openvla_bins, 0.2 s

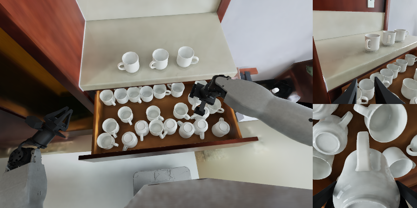R 215 -33 785, -9 18 98, -93 -38 -1, 73. L -352 26 615, 54 -77 33, 84 49 -22, 22. Base. Head -6 66. Camera 897, 0 -40 -91

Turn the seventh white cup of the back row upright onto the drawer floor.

123 129 116 91 120 163 92 130 128 128 128 129 129 67 128 128 128 128 128
